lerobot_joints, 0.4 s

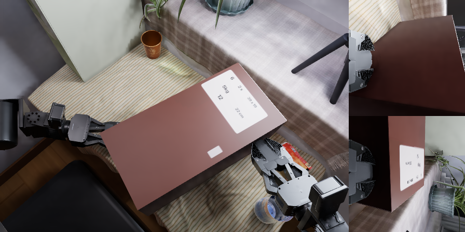R joints -5 -37 9 -81 -20 -7 59, 469 -207 179, 42 85 -32, 90 -42 6, 0. L joints 20 36 -31 -84 14 -32 -17, 282 85 65, 63 -74 -24, -76 -65 -1, 0. Camera 189 -185 768, 30 28 -91, 68 -73 0
{"right_j1.pos": -5.0, "right_j2.pos": -37.4, "right_j3.pos": 9.0, "right_j4.pos": -81.4, "right_j5.pos": -19.8, "right_j6.pos": -6.5, "right_j7.pos": 59.1, "right_grip.pos": 0, "left_j1.pos": 19.8, "left_j2.pos": 35.7, "left_j3.pos": -31.1, "left_j4.pos": -83.6, "left_j5.pos": 13.7, "left_j6.pos": -32.3, "left_j7.pos": -16.8, "left_grip.pos": 0}

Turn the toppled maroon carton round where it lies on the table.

{"right_j1.pos": -5.9, "right_j2.pos": -36.8, "right_j3.pos": 9.4, "right_j4.pos": -80.9, "right_j5.pos": -19.7, "right_j6.pos": -6.7, "right_j7.pos": 59.4, "right_grip.pos": 0, "left_j1.pos": 19.5, "left_j2.pos": 35.2, "left_j3.pos": -32.0, "left_j4.pos": -83.5, "left_j5.pos": 12.9, "left_j6.pos": -32.6, "left_j7.pos": -17.4, "left_grip.pos": 0}
